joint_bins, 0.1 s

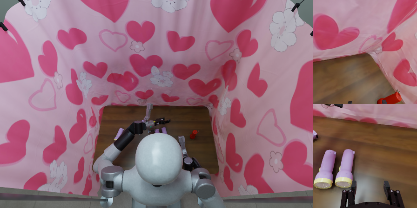R joints -37 29 -15 -132 22 26 -19, 341 -154 79, 84 21 -50, 24 -97 0, 56. L joints -32 25 43 -104 -89 41 23, 463 -65 192, 46 -76 -45, -49 -64 59, 61. Camera -90 7 1364, 51 0 -86, 1 -100 0

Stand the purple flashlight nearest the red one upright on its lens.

131 126 115 128 124 130 119 205 128 128 128 128 128 128 128 226
